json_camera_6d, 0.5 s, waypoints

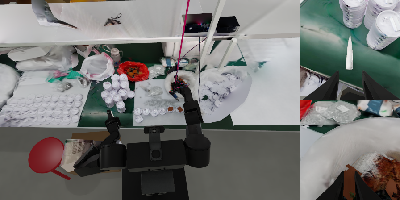R 203 -143 1575, -35 -34 87, 90 -39 20, 17. L -281 150 1358, -22 -20 96, 94 -31 15, 37. Camera 1351, -1 -48 -88
{"right": {"position": [0.203, -0.143, 1.575], "rotation": [-0.273, -0.854, -0.443, 0.897, -0.392, 0.203], "gripper": 0.017}, "left": {"position": [-0.281, 0.150, 1.358], "rotation": [-0.265, -0.930, -0.254, 0.940, -0.308, 0.147], "gripper": 0.037}}

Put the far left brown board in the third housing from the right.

{"right": {"position": [0.219, -0.114, 1.569], "rotation": [-0.343, -0.821, -0.456, 0.832, -0.491, 0.258], "gripper": 0.018}, "left": {"position": [-0.281, 0.150, 1.359], "rotation": [-0.265, -0.931, -0.252, 0.940, -0.307, 0.147], "gripper": 0.038}}
